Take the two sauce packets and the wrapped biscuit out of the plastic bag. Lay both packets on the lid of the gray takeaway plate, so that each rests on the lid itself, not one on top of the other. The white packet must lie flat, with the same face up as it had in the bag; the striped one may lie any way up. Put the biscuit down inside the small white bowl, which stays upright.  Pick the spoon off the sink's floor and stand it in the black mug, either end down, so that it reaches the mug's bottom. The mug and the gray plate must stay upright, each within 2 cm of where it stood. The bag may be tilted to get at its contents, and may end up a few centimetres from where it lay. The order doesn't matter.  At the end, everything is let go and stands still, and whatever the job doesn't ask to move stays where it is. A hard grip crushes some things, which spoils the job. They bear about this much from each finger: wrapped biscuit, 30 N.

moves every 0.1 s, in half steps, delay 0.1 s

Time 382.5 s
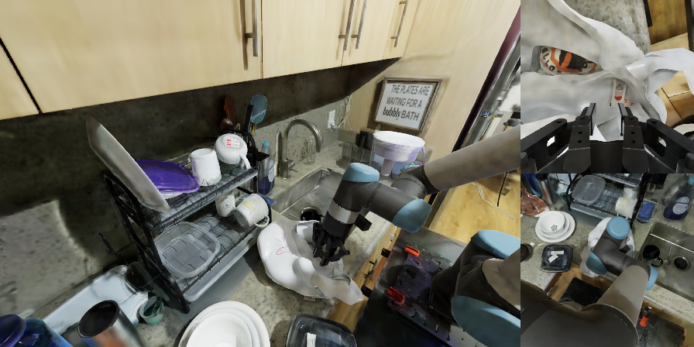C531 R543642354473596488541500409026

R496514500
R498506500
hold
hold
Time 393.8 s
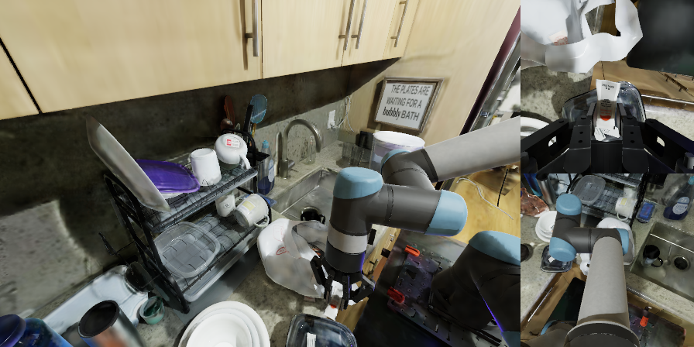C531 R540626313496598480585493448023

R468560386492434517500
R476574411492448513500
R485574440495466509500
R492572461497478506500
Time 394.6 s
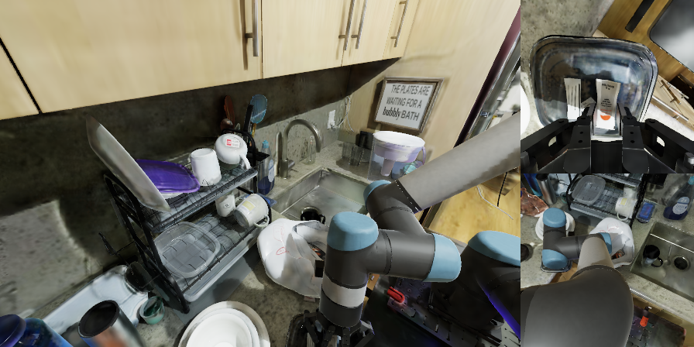C531 R535640295495596473598500482023

R500504496
hold
hold
hold
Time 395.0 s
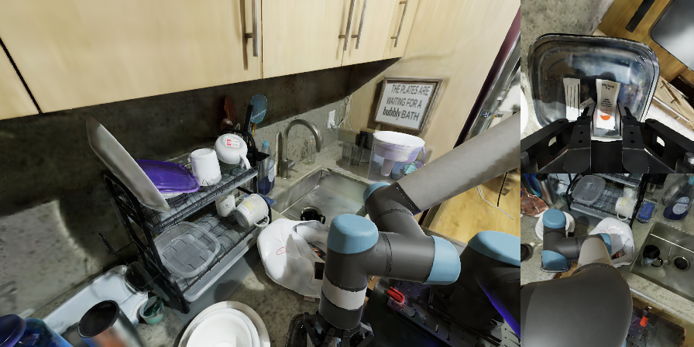C531 R535641295495596473598500482023

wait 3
R500500500500500500516
R500500500500500500516
R500478500500500500516
R500458500500500500516
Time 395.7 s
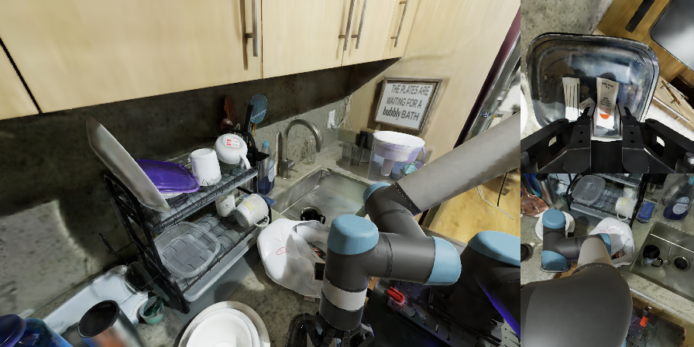C531 R535641295495596473598500482029

R496426514500508498506
R493400525500516498500
R485402565503542494500
R479414598505564491500
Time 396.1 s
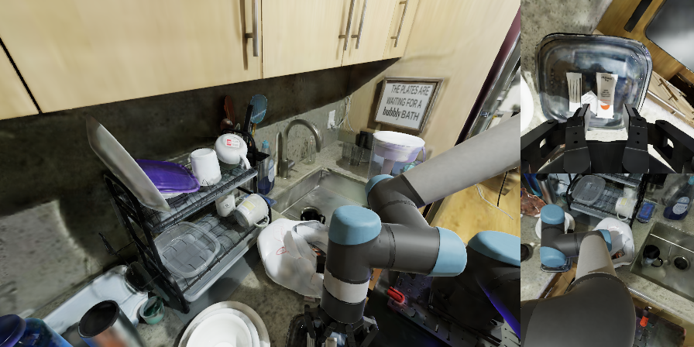C531 R535634296496596474598499480040

R475436630507584489500
R475456650508598487500
R482472665508604485500
R490482676508608485500
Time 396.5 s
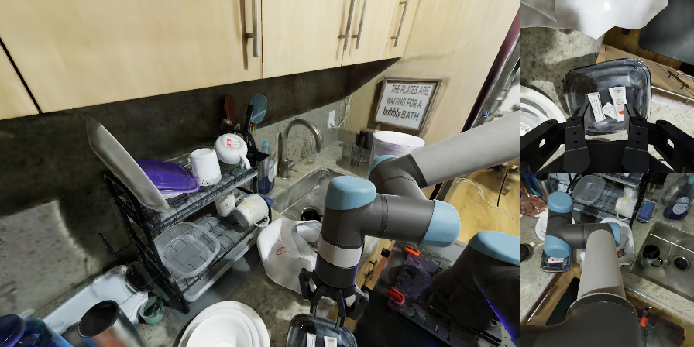C531 R533626309493597478587495451040

R504488684508610485500
R517494689508612485500
R536498697510612485500
R552504701510612483500
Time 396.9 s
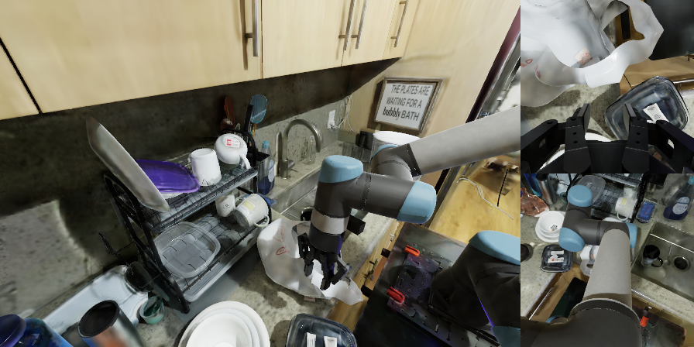C531 R533625333491599486551493414040

R567510707508612483500
R575512708508612483500
R581514710508612483500
R585514709508612483500
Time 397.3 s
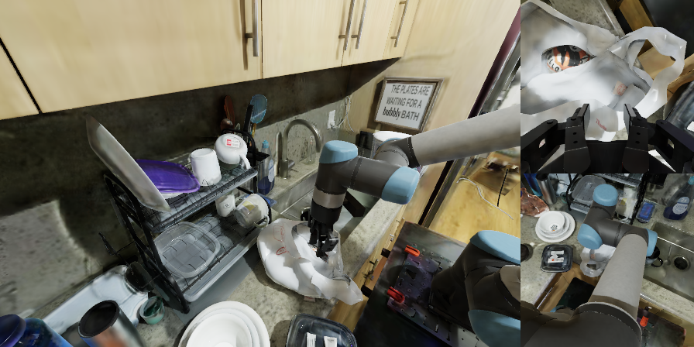C531 R539626355493599493512494401040

R581530696508604485500
R574544683508596485500
R557566641505574489500
R541586603505552492500
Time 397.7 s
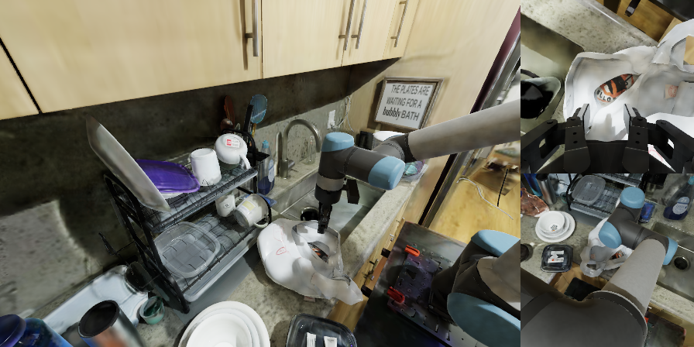C531 R549630378498600498469497405040

R525586563502532496500
R514584536502518498500
R508560519500508500500
R505540509
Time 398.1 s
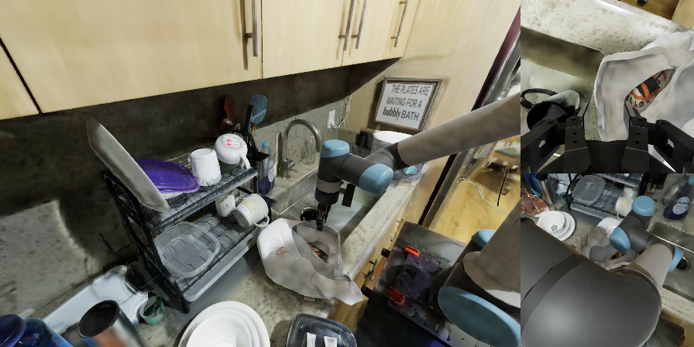C531 R552639388500600500453500412040

R504522504
R502512502
R500506502
hold
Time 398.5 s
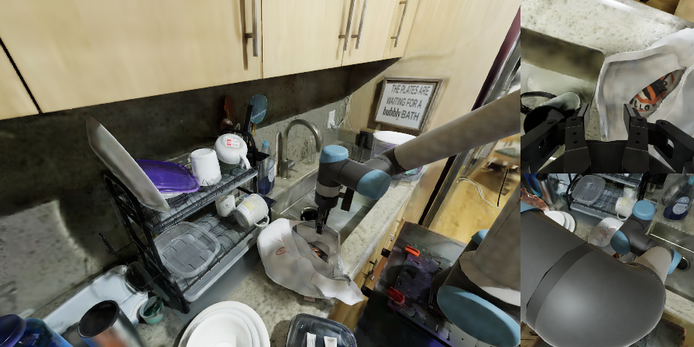C531 R553643388500600499452500412040

hold
hold
hold
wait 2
R500500500502500500460
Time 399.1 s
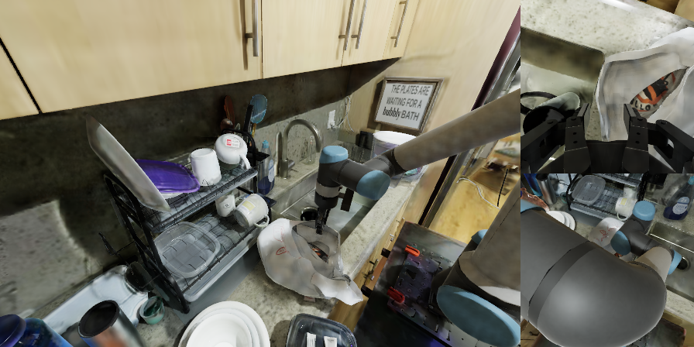C531 R553643388500600499452499412040

R500500500502500500460
R502498504496500502460
R503494506490500501490
R505494513479500504472
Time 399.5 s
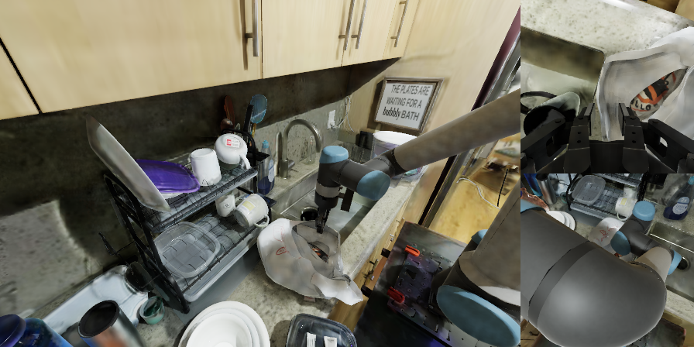C531 R553643389500600499452499412022

R504492521471500507485
R505494527463500508492
R505496531459500509492
R503496525467500508492
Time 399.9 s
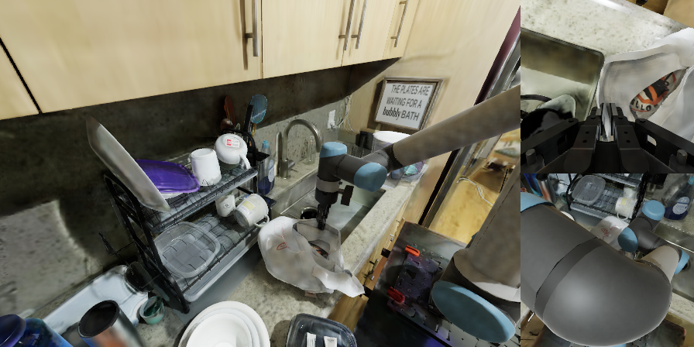C531 R554643390498599489452489413008

R502496518477502507492
R500496504498502502492
R497496492516502498492
R494498481529500493492
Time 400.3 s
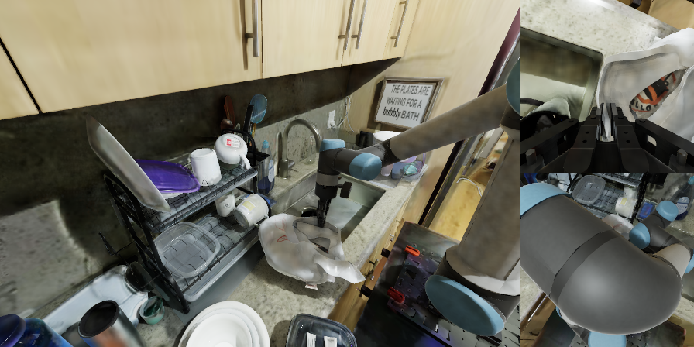C531 R554643392495598479452479415008

R493498475537500490492
R493500475535500492492
R494502479533500492492
R496502485523500494492
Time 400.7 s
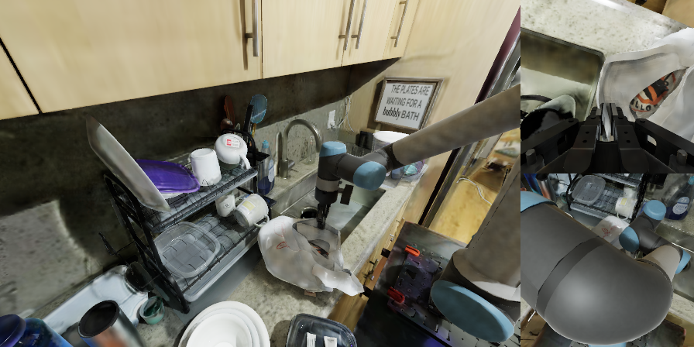C531 R553643390498600491452492413008

R497500490514500498492
R499500494508500499492
R498498496
hold
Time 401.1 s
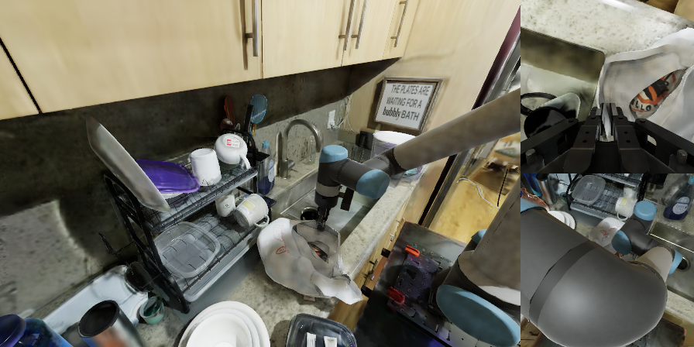C531 R553643389500600499452499413008

hold
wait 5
R502498504496500502492
R501498506492500501492
R503496512483500504492
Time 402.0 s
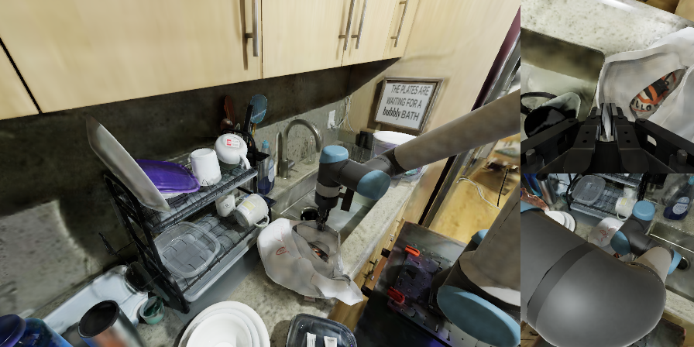C531 R553643388500600499452499412008

R502496516477500506492
R504496523471500509492
R505498527465500510492
R507500531460500512492
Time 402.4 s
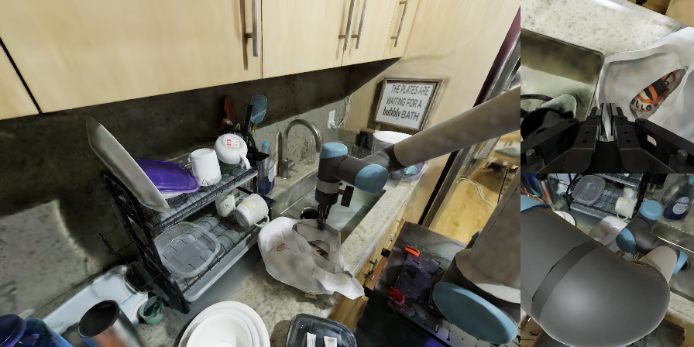C531 R553643390498600491452491413008

R506500533456500511492
R505500527465500508492
R504500519475500505492
R499500506498500502492
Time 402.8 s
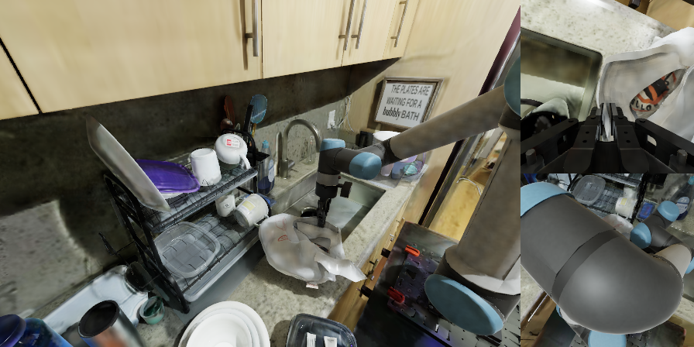C531 R554643393494597475453475415008

R497498494517500496492
R494500485529500493492
R494500479535500492492
R493500477537502492492
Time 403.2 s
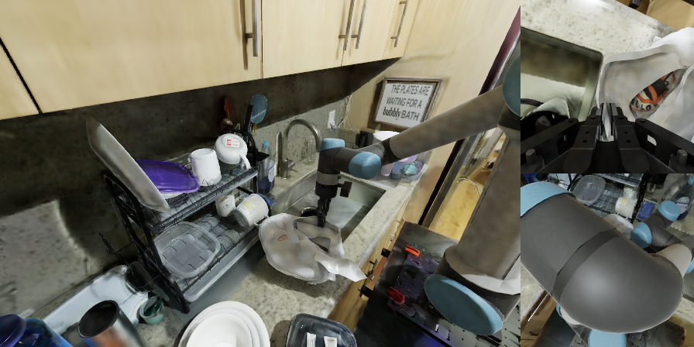C531 R554643392495598478453479415008

R493500477537502492492
R494502479531502491492
R496504483527500493492
R497504488519500496492
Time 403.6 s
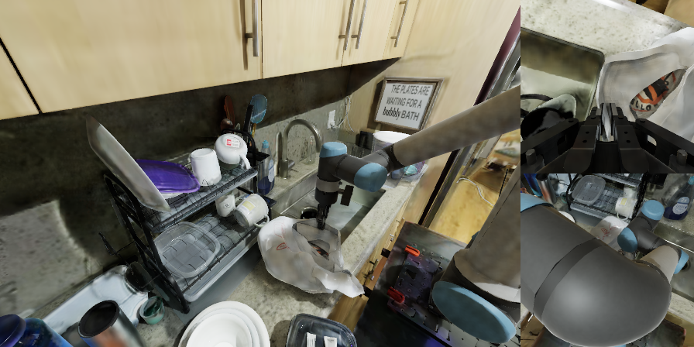C531 R553643390498600493452493413008

R499502494512500497492
R498502496506500499492
hold
hold
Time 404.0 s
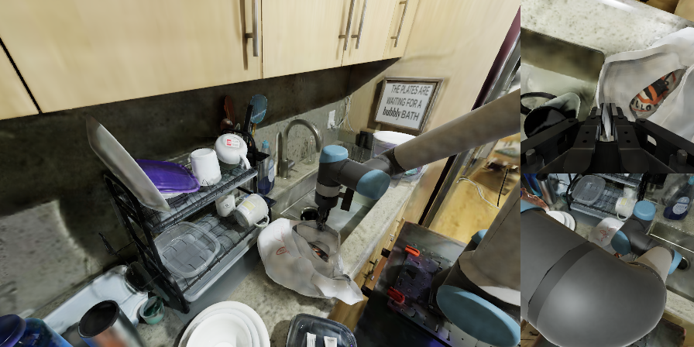C531 R553643389500600499452499412008

hold
hold
hold
hold
R500500500500500500518
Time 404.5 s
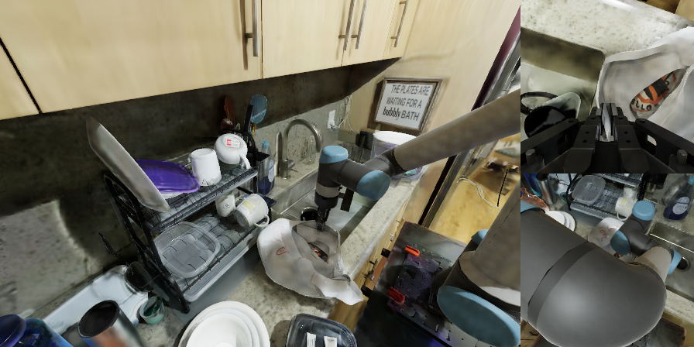C531 R553643388500600500452500412008

R500500500500500500518
R500498500500500500518
R500498500500500500518
R500478500500500500511
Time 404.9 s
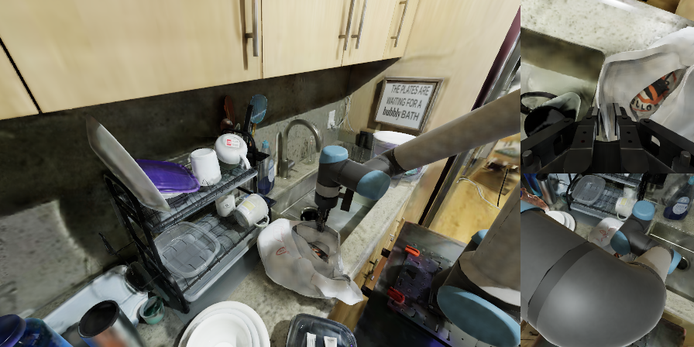C531 R553643388500600500452500412021

R500458500
R495434487500486504500
R491416475501474510500
R483430452500450516500
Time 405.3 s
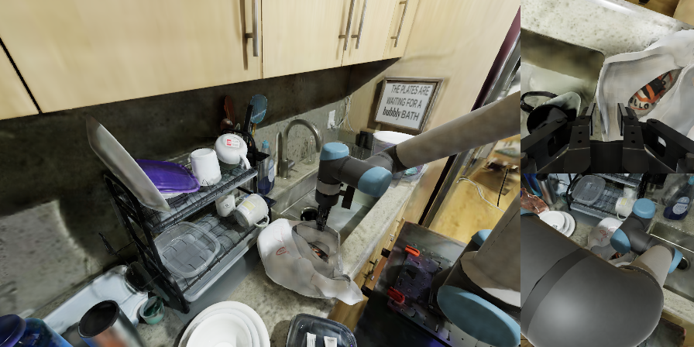C531 R553639388500600500453500412026

R475448433501432524500
R471474416501420528500
R468496404503412530500
R464516391502408532500
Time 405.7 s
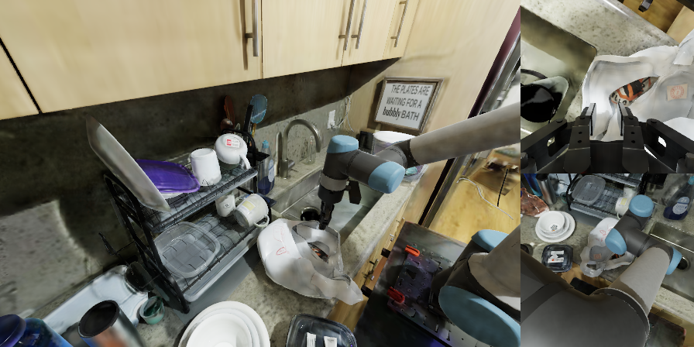C531 R551633381492600498476497403026

R463532381502406532500
R461548379503412530500
R461560377503420527500
R466560390502434522500
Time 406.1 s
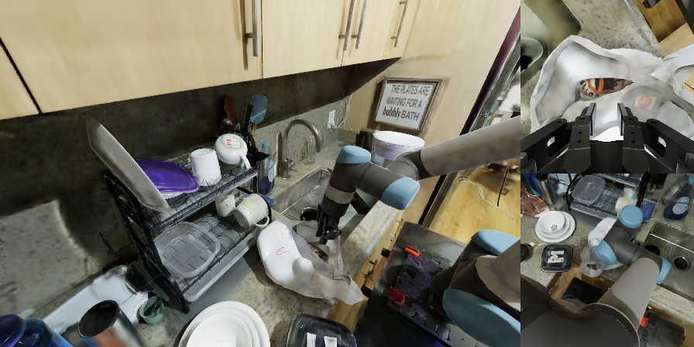C531 R546636367480598494514497401026

R471558402502446518500
R481542432501464512500
R489528454501478508500
R495516475500488504500
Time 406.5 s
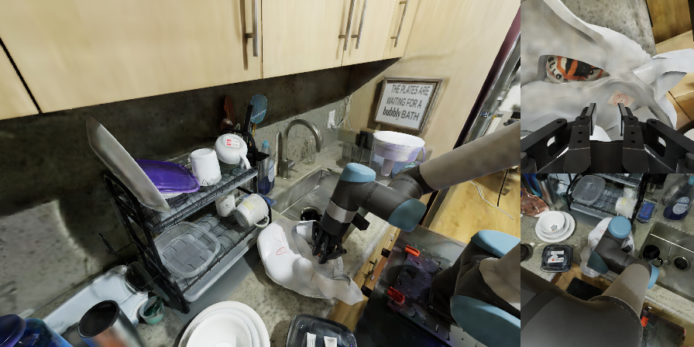C531 R543643356474596489537499407026

R497510488500494502500
R499506494
R498504496
hold
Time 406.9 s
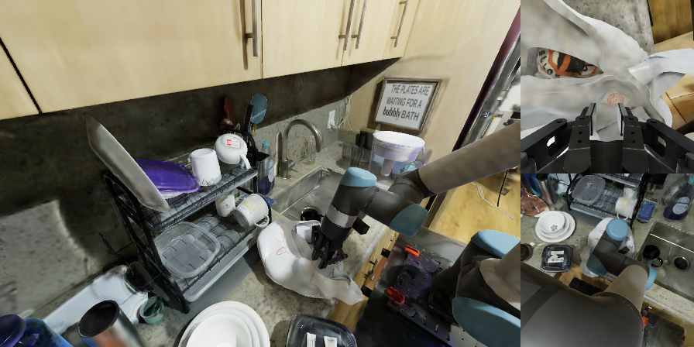C531 R542644354473596488541500409026

hold
hold
hold
hold
R495514491486514500489
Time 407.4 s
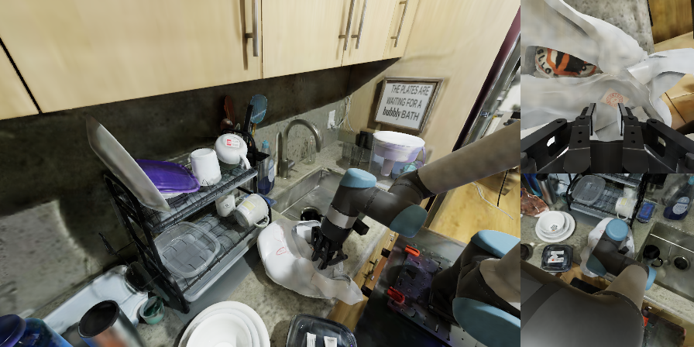C531 R542644353473596488541500409026

R490528481472528501489
R485544470456542501489
R482556464445552502490
R480558464448552500500
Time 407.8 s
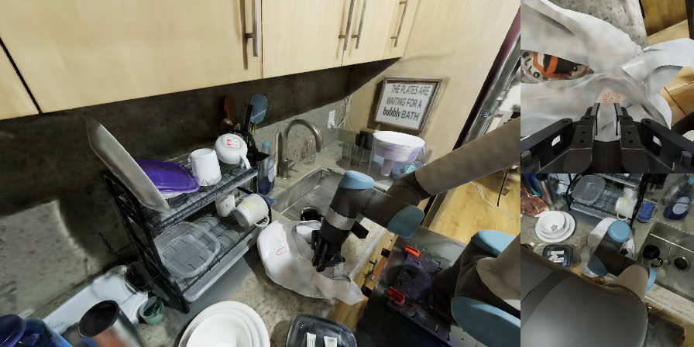C531 R541647351472594481533491406016

R478560463452548501500
R479552470466536500500
R481544476478524500500
R488530485488514501500
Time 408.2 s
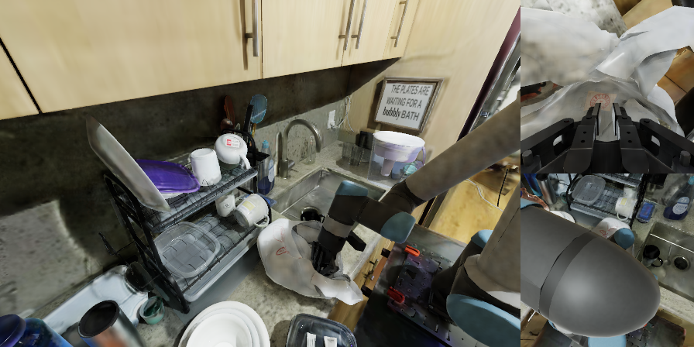C531 R538654347467589469514472405015

R491520491494506499500
R496512498498492500500
R500510504502482498500
R503506508506472499500
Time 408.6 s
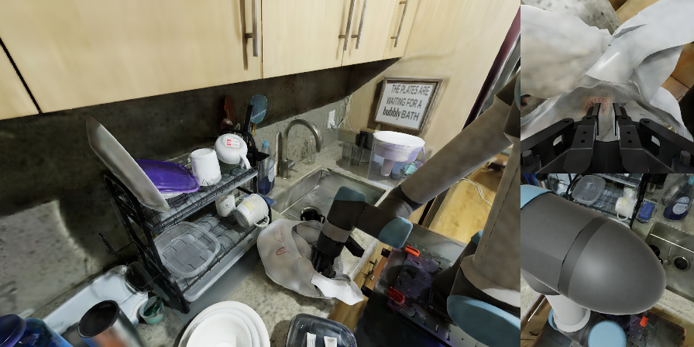C531 R537657345466588467511469406015

R505504511508466499500
R506504515510452499500
R508504519512440499500
R510502521512430501500
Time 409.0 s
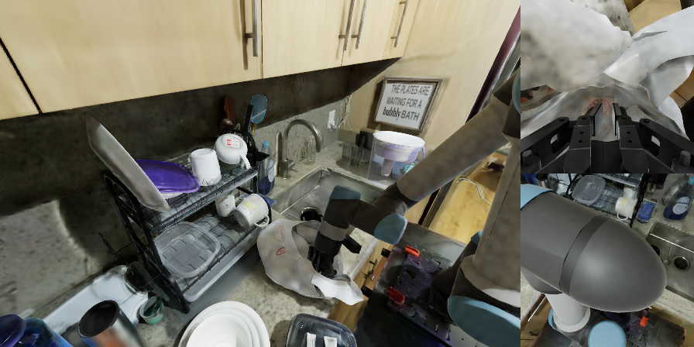C531 R538658346471589465524471407015

R513502526512424503500
R513500526509422505500
R515500528509420507500
R511500523506440505500
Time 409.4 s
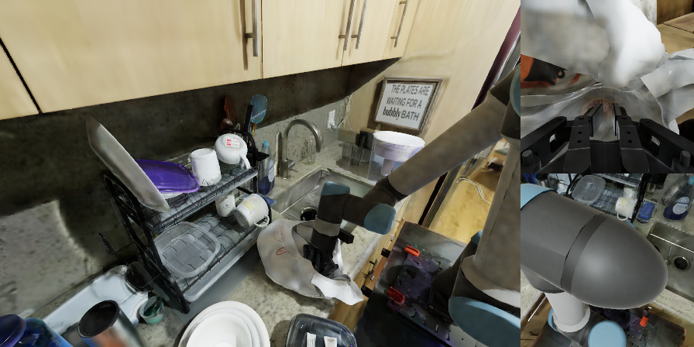C531 R539658348481590462552476418015

R508500517504458502500
R506490515502476502500
R504480515502488500500
R502468514508510503500
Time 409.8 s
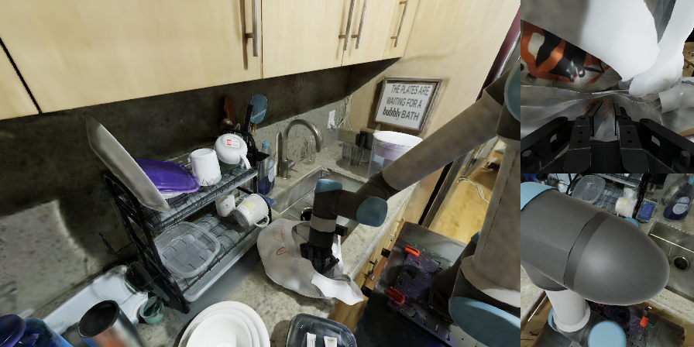C531 R540658350487591460568479430015

R498458516514530504500
R494454515523552507500
R492454513529568509500
R491456511533576510500
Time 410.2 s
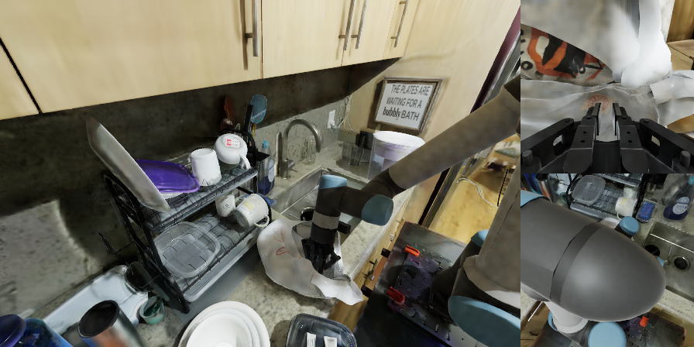C531 R540654352483592466561483423015

R489456509535580512500
R491466507525562509500
R495474506517542508500
R498484504509524505500
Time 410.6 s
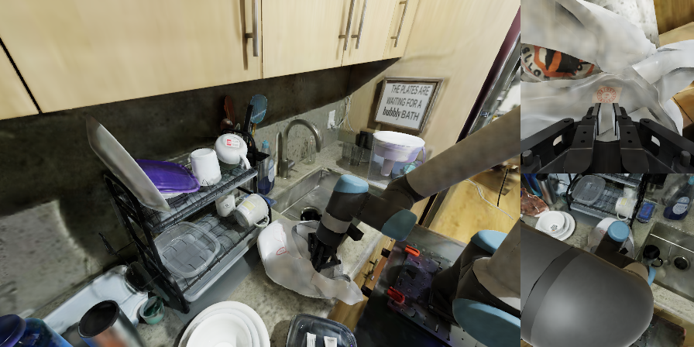C531 R539650353472595485536496407015

R500490502506512503500
R500494502504506500500
R500496502
hold
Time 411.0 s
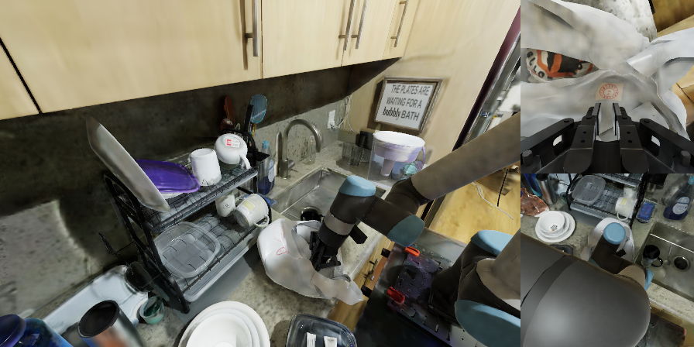C531 R539648353469595491529500404015

hold
hold
hold
hold
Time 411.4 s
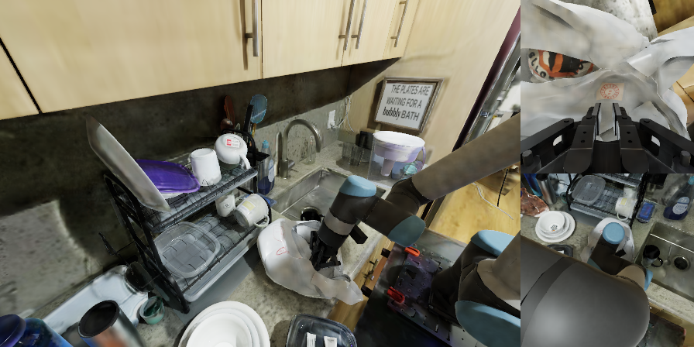C531 R539648353470595492528500404015

R502516486478500500500
R501532472458500497500
R494544463446498494500
R486552460441496491500
R481548468455498493500
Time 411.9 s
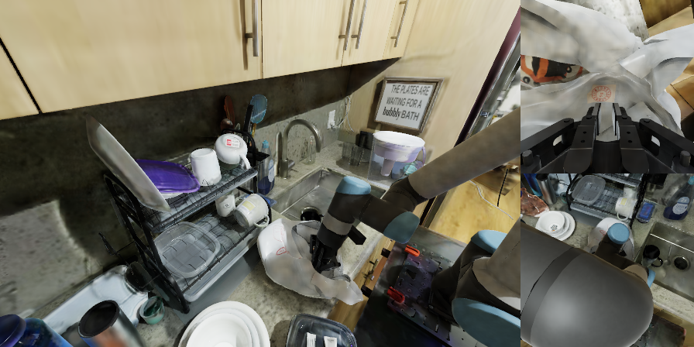C531 R539651350471593479528488405015

R480544478468498494500
R485532486482500498500
R491522495490500499500
R494514499498500502500
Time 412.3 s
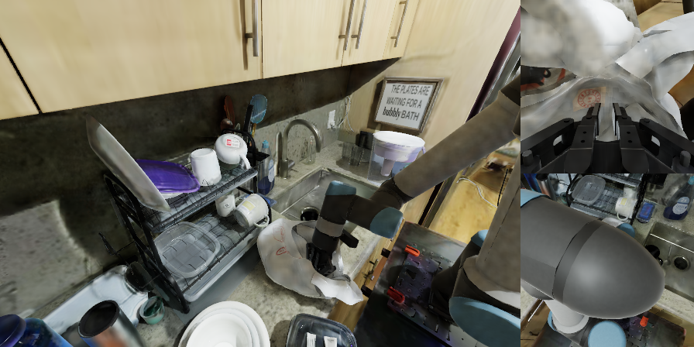C531 R537656347473590465529473408015

R496512504502498504500
R495508508505498507500
R497506508507498507500
R499506510508496505500
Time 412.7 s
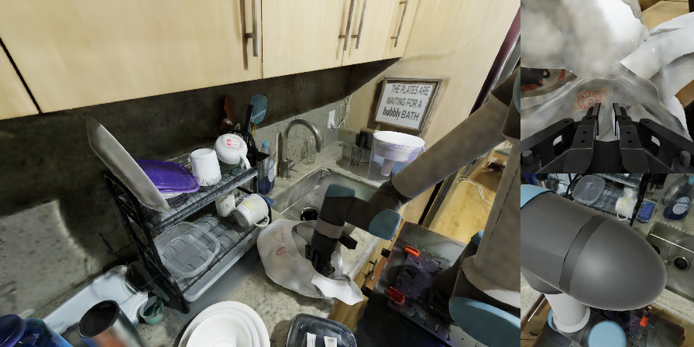C531 R536657347472590465530474408015

R499504512508492501500
R501504510506494501500
R501504508504496498500
R503496508
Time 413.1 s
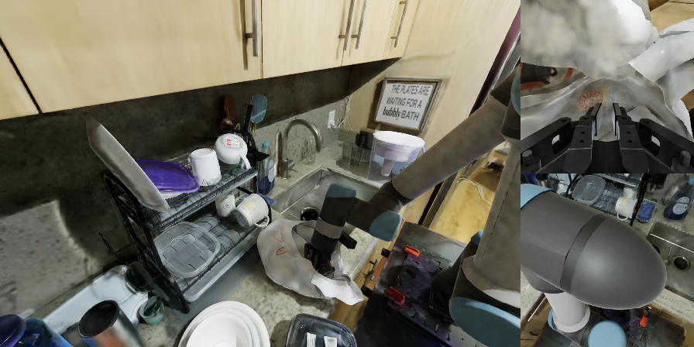C531 R536658348472590467532477408015

R507488511
R510474515508502499500
R514462522516504500500
R513452528534508502500
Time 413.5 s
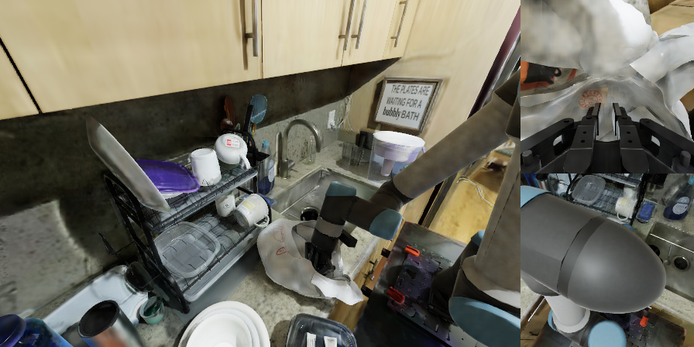C531 R537656349472591468533478408015

R513446530550514502500
R509458523544512503500
R504470515534510502500
R503482508520506502500
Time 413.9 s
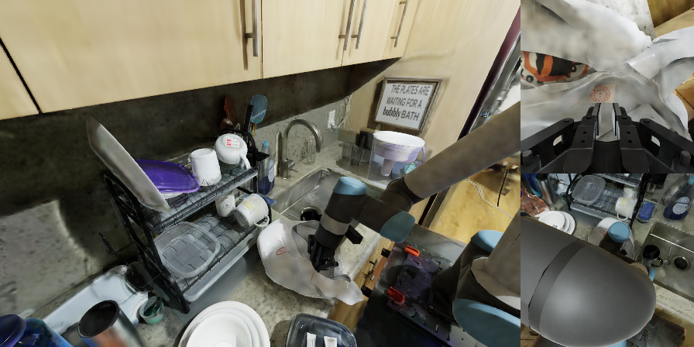C531 R538651352471595485529493405015

R502490504510504501500
R502496502
hold
hold
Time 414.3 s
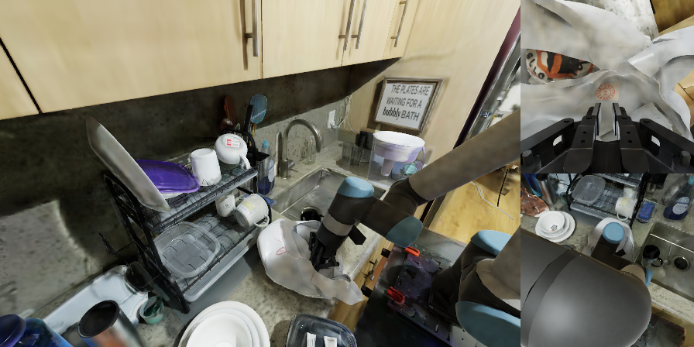C531 R538649353470595491527500404015

hold
hold
hold
R491518495500498500535
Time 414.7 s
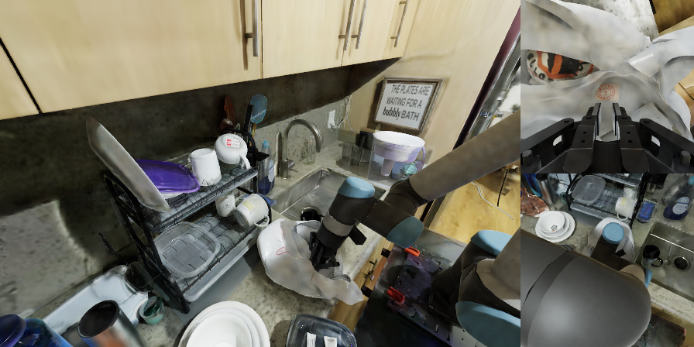C531 R539649353470595492527500404015

R483538492498498500535
R481552494500500500535
R478562496500502500535
R480556498500502500524
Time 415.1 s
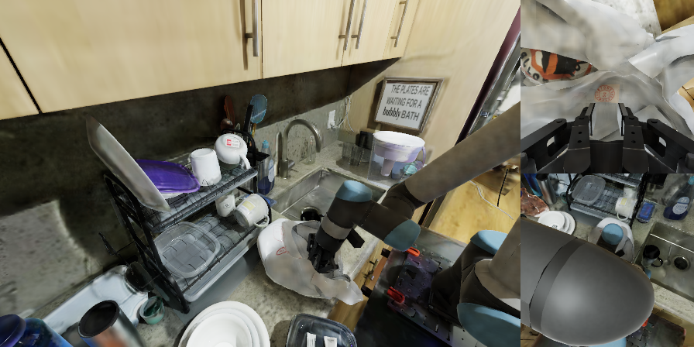C531 R537652353470595491527500404034

R484550498500502500510
R490536499
R494524499
R496514500
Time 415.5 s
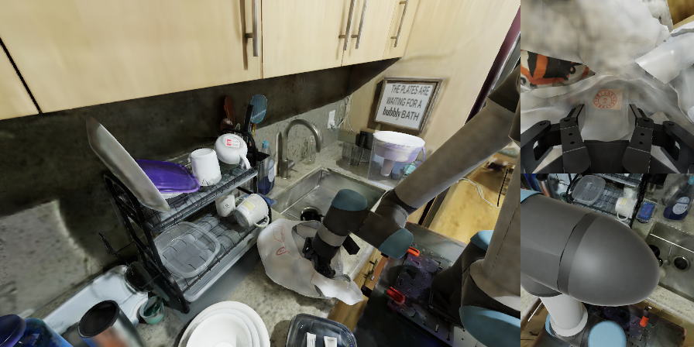C531 R535659352470595492526500404051

R498508500
R498504500
hold
hold
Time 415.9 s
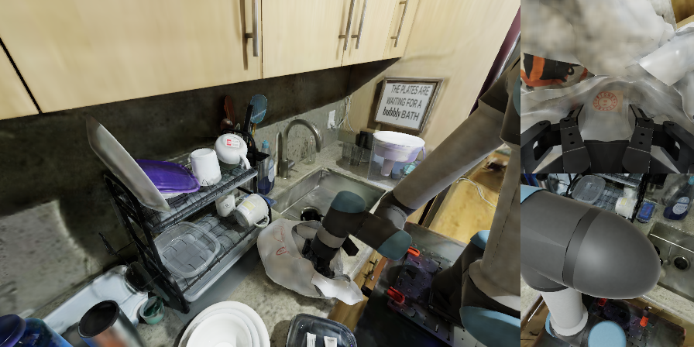C531 R535659352470595492526500403051

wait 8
R500502500
hold
hold
hold
hold
hold
R500500500500500500489
R500500500500500500489
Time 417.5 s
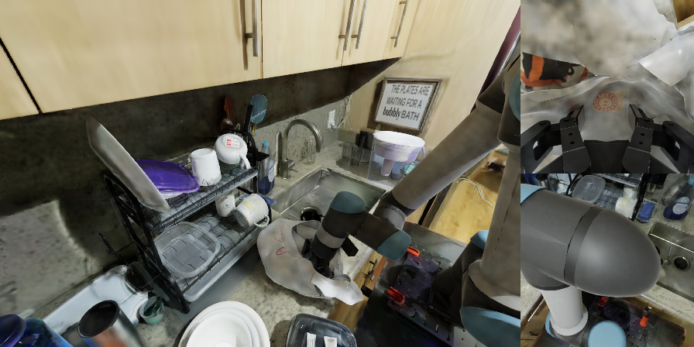C531 R535660352470595492526500404051

R500500500500500500489
hold
hold
hold
